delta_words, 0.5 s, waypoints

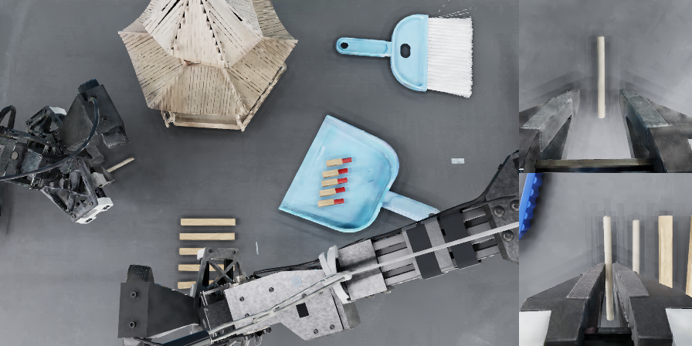R -79 784 32, -31 95 -1, -1 1 100, 3. L -228 795 232, 32 93 18, 50 0 -87, 27. Camera 809, -1 96 27, 100 1 0

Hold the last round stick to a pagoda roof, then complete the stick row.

R right 3 down 8 away 2 tipright 1 open 15 L right 0 tipaway 0 close 27
